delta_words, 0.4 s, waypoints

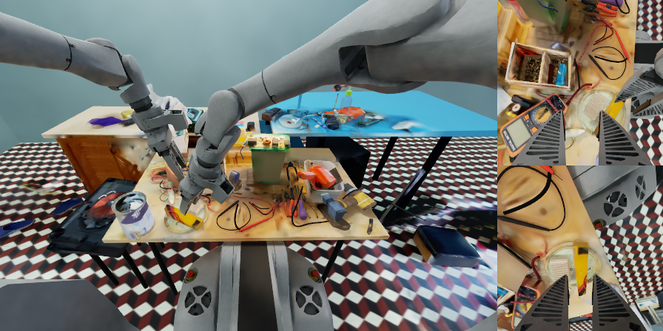R -194 499 460, -39 90 19, -44 0 -90, 44. L -235 432 569, 25 97 4, 17 0 -98, 62. Base. Camera 596, 0 58 81, 100 -1 0

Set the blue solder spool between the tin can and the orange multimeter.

R right 45 up 5 near 6 tipnear 2 cw 7 open 1 L right 16 down 1 tipaway 2 cw 1 tipleft 1 open 2 B500500500
